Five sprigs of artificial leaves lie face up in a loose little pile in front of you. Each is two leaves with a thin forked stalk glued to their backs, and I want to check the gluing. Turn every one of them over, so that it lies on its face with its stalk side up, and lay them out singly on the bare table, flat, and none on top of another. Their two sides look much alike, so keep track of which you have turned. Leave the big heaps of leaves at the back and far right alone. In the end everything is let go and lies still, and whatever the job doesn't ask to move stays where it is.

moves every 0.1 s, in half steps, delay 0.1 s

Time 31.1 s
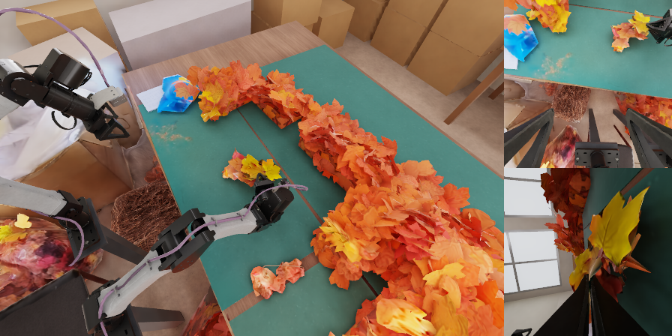C557 R505692367483522596506598479002 L400634373539588527560498420090

hold
hold
hold
hold
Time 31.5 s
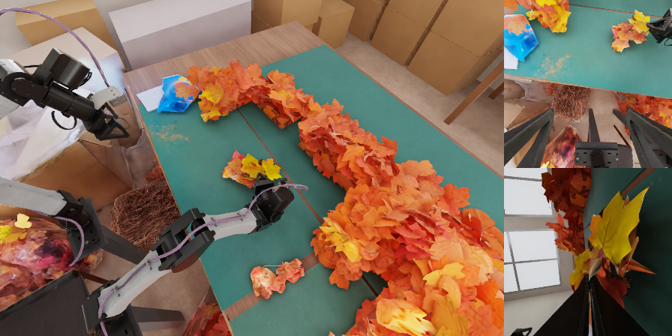C557 R505692367482522596507598479002 L400634373539588527560498420090

R500478498
R503456495
R508422491500502498500
R515386489503504496500
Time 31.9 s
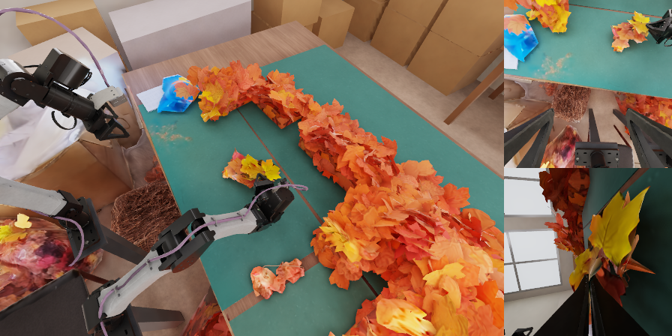C557 R505692367481522596505597478001 L400634373539588527560498420090

R539374478505518487500
R564370468507530477500
R582398460506542471500
R594432450504550470500
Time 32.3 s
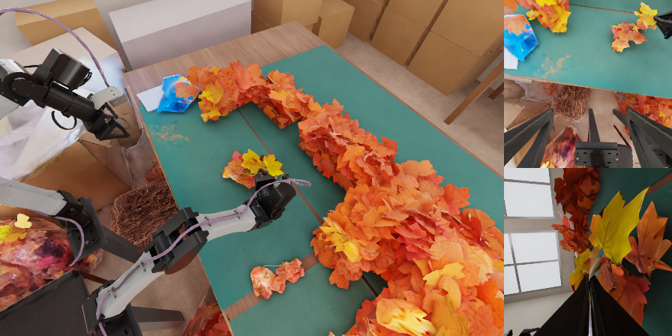C557 R509680365489522597509597479001 L400634373539588527560498420090

R599458449500554471500
R598464451500556469500
R597452455499556467500
R600440453500558463500
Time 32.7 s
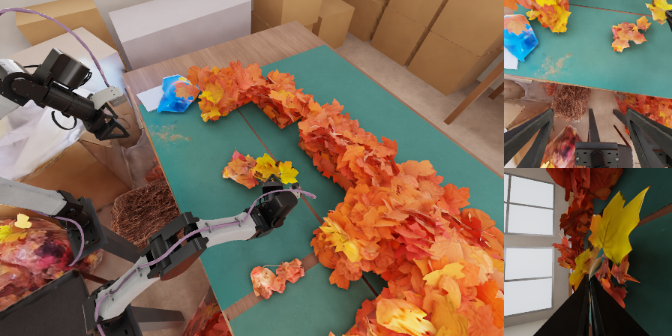C557 R520684359512525596512596473001 L400634373539588527560498420090

R579430463501544467500
R576428461500542469500
R572432460500540469500
R570436457500538471500
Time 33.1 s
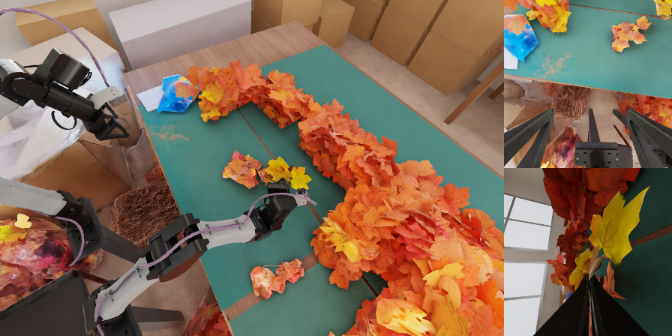C557 R528683357529526592516594469001 L400634373539588527560498420090

R555438462501532476500
R550438466501528478500
R546440467500526480500
R543440468500526480500
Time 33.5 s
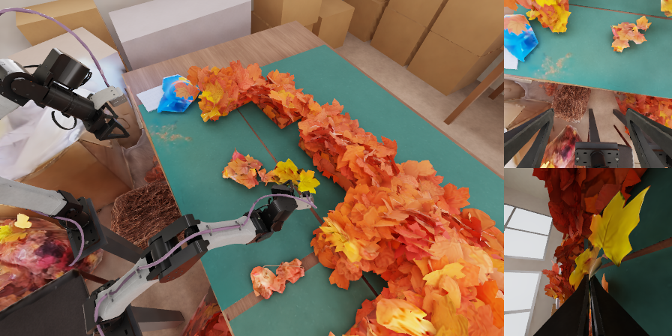C557 R533683354541526588519591464001 L400634373539588527560498420090

R543440468500524480500
R541438468500524480500
R541438468502522480500
R541438468502522482500
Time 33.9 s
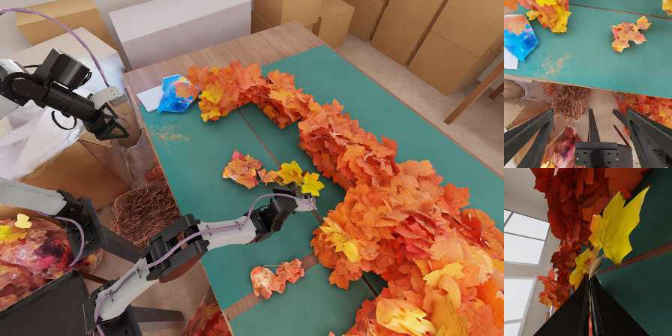C557 R536683353546527585519590461001 L400634373539588527560498420090

R539438471502520482500
R532438474503518484500
R527438477503514484500
R525438479505512485500
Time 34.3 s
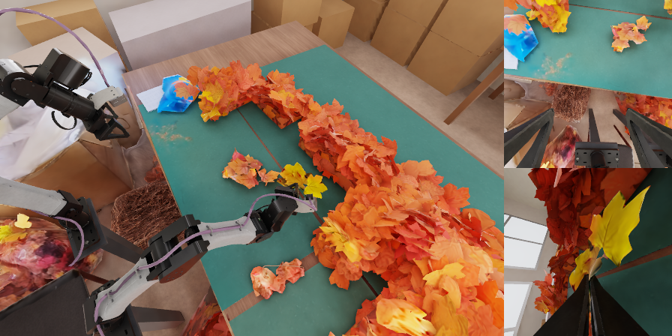C557 R538683352550527582519589459001 L400634373539588527560498420090

R523438480505512485500
R523438480505512487500
R520442484504510489500
R513450486504506491500
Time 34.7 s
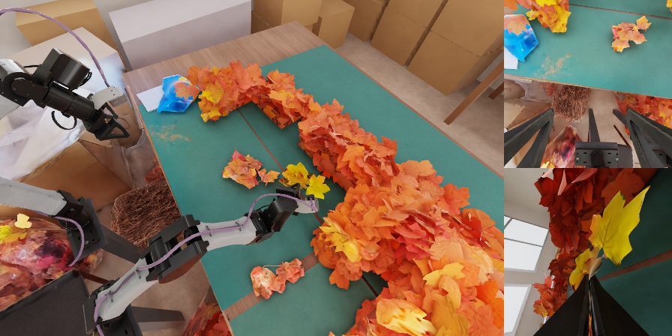C557 R540680350554525581521589459001 L400634373539588527560498420090

R506472493503502495500
hold
R496518501
R495522503
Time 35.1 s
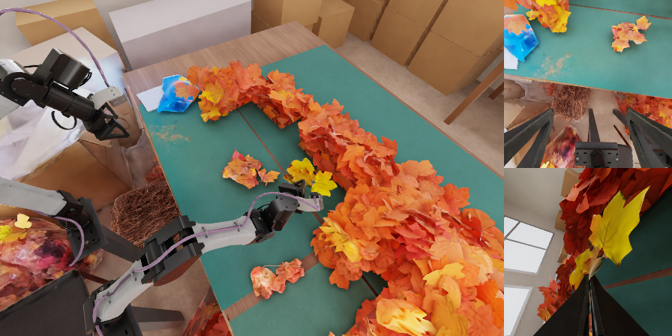C557 R542673349557520580525588460001 L400634373539588527560498420090

R495520503
R496518501
R498518502
R498518502
R498516502
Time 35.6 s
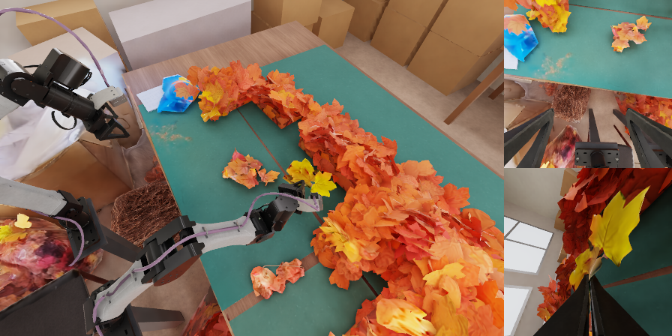C557 R542673349557521580524589460001 L400634373539588527560498420090

R498516500
R500514500
R500514500
R500512500
R500510500
R500510500
R500510500
R500508500
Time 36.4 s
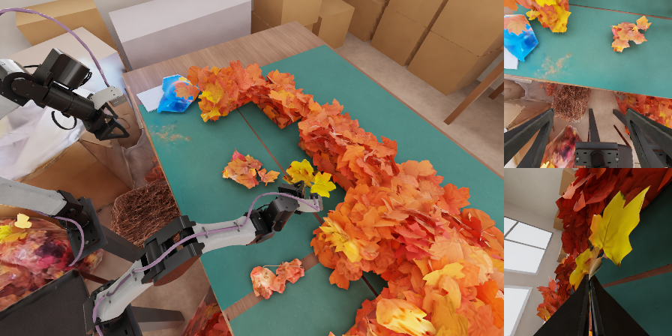C557 R542674349557521580523589460001 L400634373539588527560498420090

R500506500
hold
hold
hold
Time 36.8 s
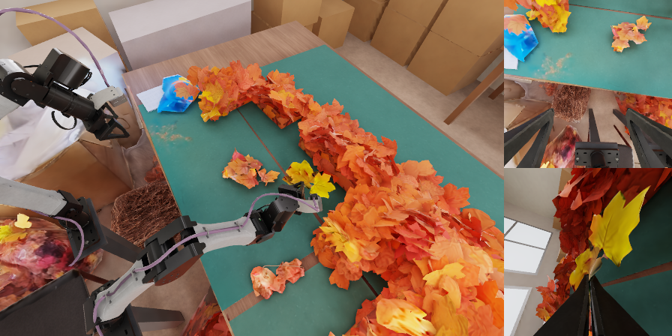C557 R542675349556522580523589460001 L400634373539588527560498420090

R500498502477492464500 L524518501498490489495
R500498502453482431500 L549536502494480478495
R500498500453482431500 L549536502494480478493
R502498498442480414500 L560532508494474472493
R502498500433476402500 L570526515495468464493
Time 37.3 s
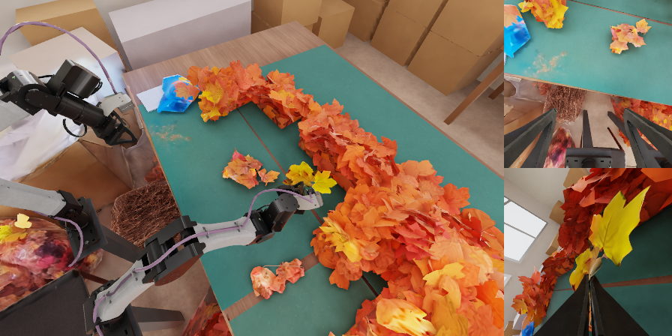C557 R541676349556522580545573448001 L405640372541587526564492424082

R500498500444480417500 L559522512496472469493
R502498498438478407500 L565524514493472466493
R502498498432474398500 L572522517492468461493
R502498500442478414500 L561518513495474466493
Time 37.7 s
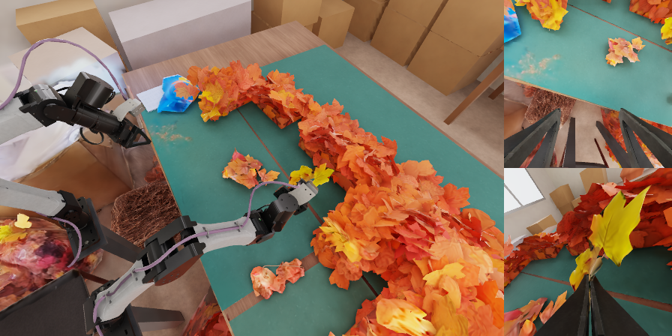C557 R541677349556521580574531440001 L413647372549583528572480433071

R500498500438478407500 L565522512491474463493
R500498500430474397500 L572524515488472459493
R502496500442480414500 L561518513491476465493
R502496498438478407500 L569522510487476465493
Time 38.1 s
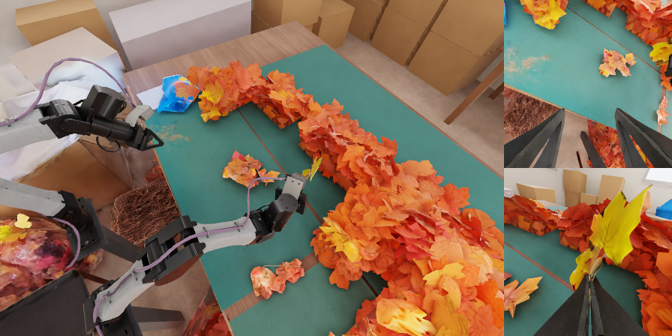C557 R541678349555521581582471452001 L422654372557576530576465445060

R502496498432474398500 L577526512484476460493
R502496498444480417500 L563526511486480468493
R502496500438478407500 L567532510483480466493
R500496502432474398500 L576528510480478461493
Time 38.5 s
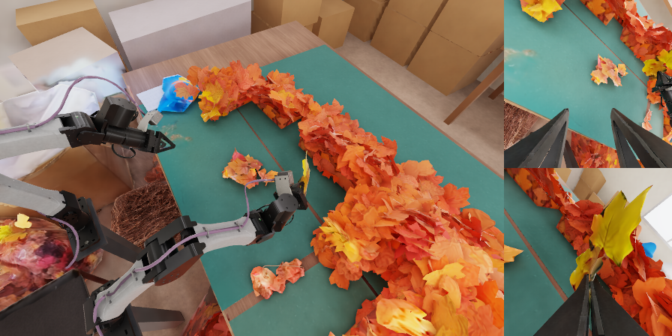C557 R541678348554521581565428475001 L431660373564571531576451456049

R502496498444480417500 L564522507485484466493
R502496498439478410500 L566528506481484465495
R502496500432474398500 L574526507478482461500
R500496500444480417500 L562520505483486466500
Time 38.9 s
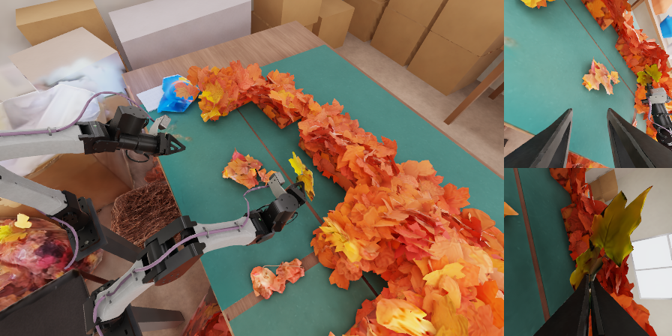C557 R542678348554522581534406503001 L439665374569565531572439467043

R513524495453492441500 L561524503480488467500
R527550489461504461500 L561518503481488465500
R534564485465510472500 L561518503481488465500
R542570484466514477500 L562528499478490467500
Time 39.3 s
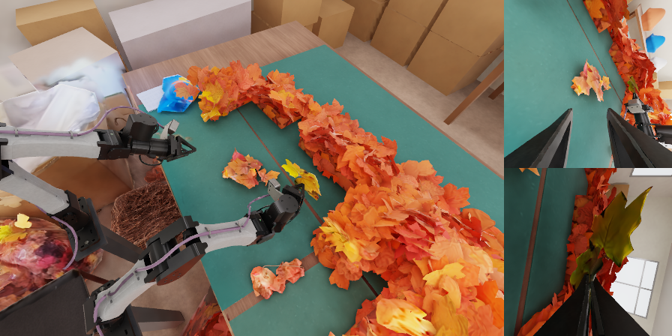C557 R544683347556525579505404527002 L447670374575558530565427479042

R544564483466514479500 L563528501476490466500
R544550485470514479500 L561520503478490467500
R531538488479510485500 L566528499473490464500
R518532493486506489500 L572532499470490459500
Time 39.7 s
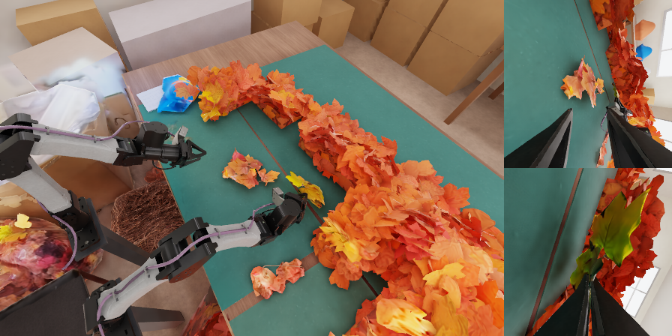C557 R550697343563533570499410543002 L456678375581551528555417493042

R511516496493504492500 L558524498476492466500
R510500500497502493500 L555528499479494471500
R508494502 L554518503485496472500
R508494502 L556522504487498473500
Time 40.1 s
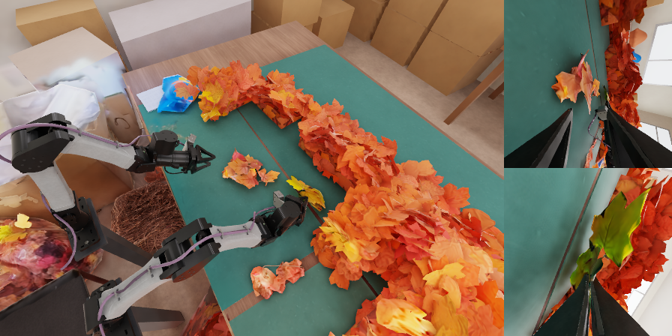C557 R550700343564533569498411545002 L464686375585546526546411506042

R508494502 L546514504490498478500
R508494502 L538504502496500481500
R506494501 L536496503499502484500
R504494501 L534500505501502486500
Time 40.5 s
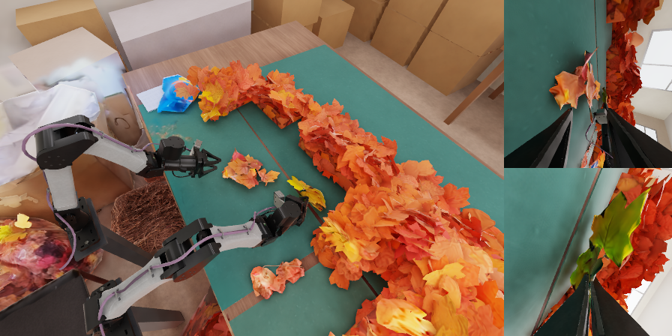C557 R551700343565533569497411546002 L468691375587542526541409511042

R502494502 L528508502502502490500
R500496502 L522512501501502494500
L523510499501502494500
L522508503501502494500
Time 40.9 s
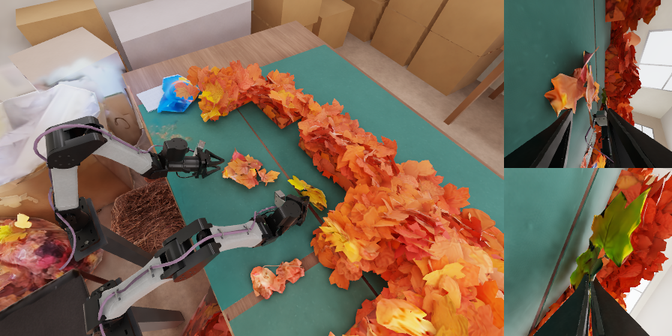C557 R551699343565533569497411546002 L470694376587541525540409511042

L520510502501502494500
L518510502501502494500
L515506499501502494500
L515500499501502494500
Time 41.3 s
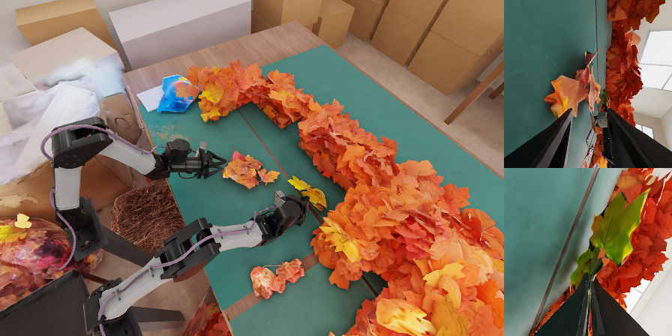C557 R551699343565533568497411546002 L472695376588541525539409511042

L513496499501502494500
L513496499501502494500
L511498498
L511498498
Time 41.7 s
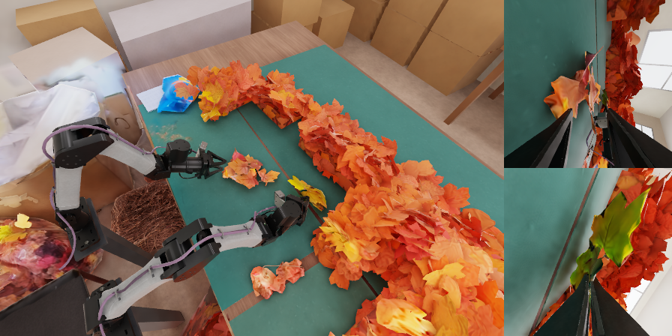C557 R551699343565533568497411546002 L472695376588540525539409511042

L509500498
L507500497
L505500497
hold
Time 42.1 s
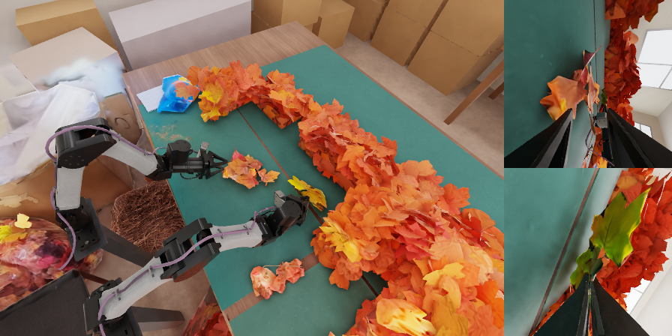C557 R551699343565533568497411546002 L473695376589539525537408511042

hold
hold
hold
hold
R500500500500500500540 L507506506499498504500
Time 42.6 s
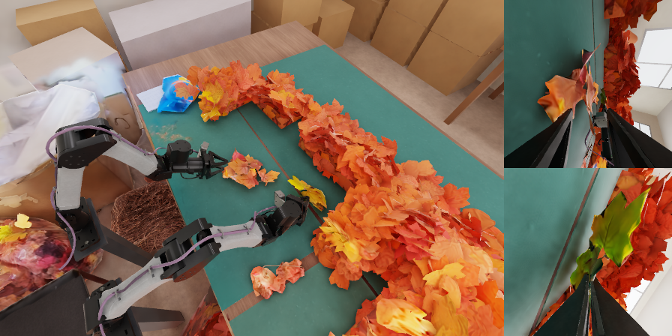C557 R551699343565533568497411546002 L473695376589538525537408510042

R500500500500500500540 L516512512499496506500
R498490500500500498540 L528514514499496506500
R498480500502500498528 L530520512498496508500
R493478496503498496522 L529524510496496507500
